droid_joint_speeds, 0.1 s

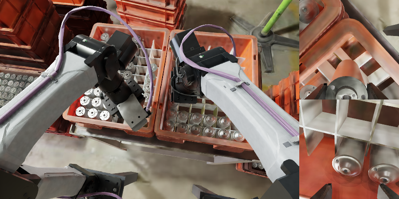R joints 31 104 81 -53 -8 113, 326 -9 123, 15 25 -96, -98 -13 -18, 39. L joints -17 91 75 -78 18 116, 234 103 157, -15 -27 -95, -73 67 -8, 33. Camera 94 -15 666, 33 15 -93, 17 -98 -10

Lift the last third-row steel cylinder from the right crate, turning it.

[-0.01, 0.00, 0.00, 0.03, -0.03, -0.01, 0.57, 0.02, -0.01, -0.01, 0.00, 0.00, 0.00, 0.80]
